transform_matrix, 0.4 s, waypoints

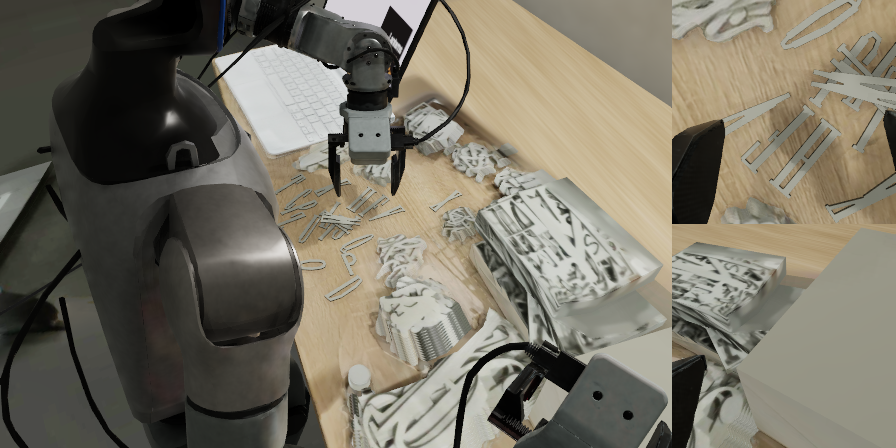R 231 -282 171, 88 37 -31, 37 -93 -6, 82. L 255 111 52, -16 -31 -94, -88 48 -1, 63. Camera -63 -392 622, 33 60 -73, 88 -48 0
right matrix: 0.308 0.370 0.877 0.231 0.065 -0.927 0.369 -0.282 0.949 -0.057 -0.309 0.171; gripper: 0.082
left matrix: -0.448 -0.879 -0.160 0.255 -0.823 0.476 -0.310 0.111 0.349 -0.008 -0.937 0.052; gripper: 0.063

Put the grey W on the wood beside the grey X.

right matrix: 0.307 0.370 0.877 0.231 0.065 -0.927 0.369 -0.282 0.949 -0.056 -0.309 0.171
left matrix: -0.617 -0.763 -0.194 0.217 -0.725 0.646 -0.237 0.114 0.306 -0.006 -0.952 0.038
